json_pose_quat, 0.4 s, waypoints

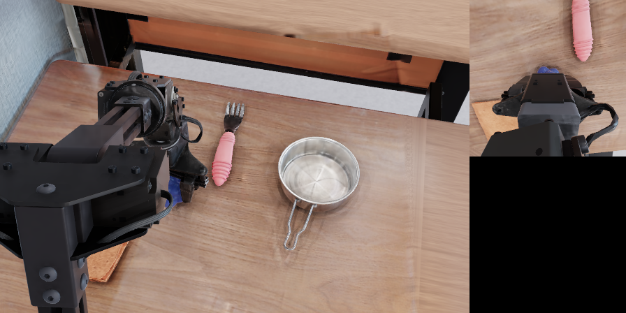R 360 69 22, 1 0 -100, -16 -99 0, 46. Camera -2 -98 628, 56 13 -82, 23 -97 0
{"arm": {"position": [0.360, 0.069, 0.022], "rotation": [0.001, -0.997, 0.080, -0.004], "gripper": 0.046}}

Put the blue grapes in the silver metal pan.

{"arm": {"position": [0.363, 0.049, 0.076], "rotation": [-0.001, -0.997, 0.078, 0.006], "gripper": 0.000}}
